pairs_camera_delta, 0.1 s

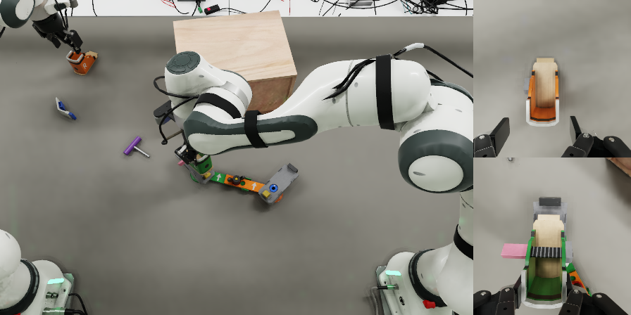R -100 -3 963, 1 52 85, 71 -61 36, 49. L -565 -367 1144, 0 34 94, 94 31 -11, 74. Camera 1028, 2 -40 -92

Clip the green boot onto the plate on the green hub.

R: position x=-1 y=+1 z=+7 rotation rx=+0.0 ry=-0.5 rz=-0.2 grip=-40 | L: position x=+0 y=+0 z=+0 rotation rx=+0.0 ry=+0.0 rz=+0.0 grip=+1
